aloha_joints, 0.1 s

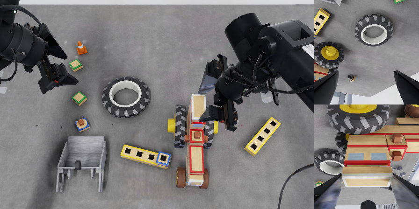R joints 22 101 95 -73 -24 116, 309 -98 189, 2 46 -89, -100 3 -1, 63. L joints -6 99 107 -78 25 -128, 361 189 251, 24 -46 -86, 88 47 -1, 74. Camera -3 2 716, 51 0 -86, 1 -100 1
[-0.100, 1.724, 1.860, -1.367, 0.442, -2.239, 0.84, 0.392, 1.756, 1.654, -1.266, -0.422, 2.021, 0.72]

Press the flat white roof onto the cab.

[-0.100, 1.724, 1.860, -1.367, 0.442, -2.239, 0.85, 0.391, 1.779, 1.632, -1.288, -0.370, 2.012, 0.25]
